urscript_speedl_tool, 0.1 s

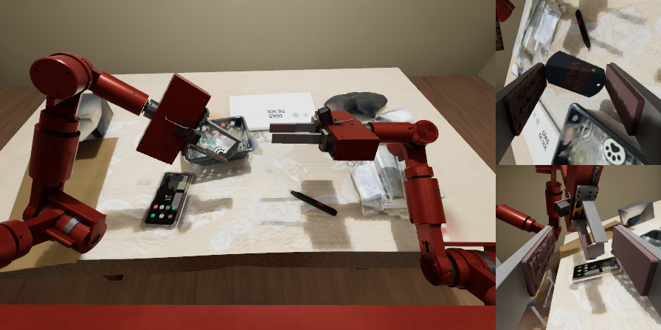R 59 329 365, -100 0 0, 0 34 94, 48. L -45 380 369, 79 61 0, -55 71 -44, 48. Base. Head 0 50. Camera 550, 0 76 65, 100 0 0

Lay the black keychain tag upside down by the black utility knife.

speedl(in_tool([0.000, 0.000, 0.000, 0.00, 0.00, 0.00]), a=5) # right
rq_move(127) # right
speedl(in_tool([0.035, -0.072, 0.015, 0.57, 0.32, -0.31]), a=5) # left
rq_move(138) # left
set_base([0.000, 0.000, 0.00])
set_head([0.00, 0.00])
